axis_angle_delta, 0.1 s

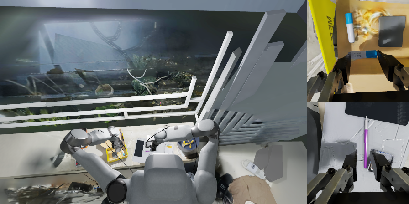R 357 71 79, -2 22 -97, 100 9 0, 24. L 370 350 41, 0 0 -100, -42 91 1, 43. Camera -83 39 1470, 56 2 -83, 4 -100 1

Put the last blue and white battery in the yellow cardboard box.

right position: 0.5 0.2 -0.2; rotation: -0.57 -0.30 -0.76 1.4; gripper: 2.3
left position: 0.0 0.1 -0.9; rotation: 0.37 -0.36 -0.85 0.2; gripper: 0.0
